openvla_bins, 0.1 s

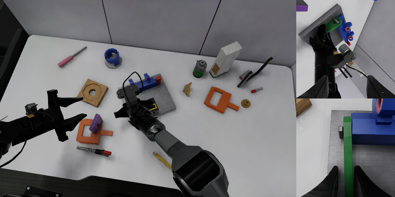R -70 24 894, -23 -16 96, 93 -34 16, 17. L -202 27 665, 60 -29 74, -10 -95 -29, 45. Camera 870, 0 -38 -92

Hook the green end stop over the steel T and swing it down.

130 130 121 128 128 128 45 128 128 128 128 128 128 115
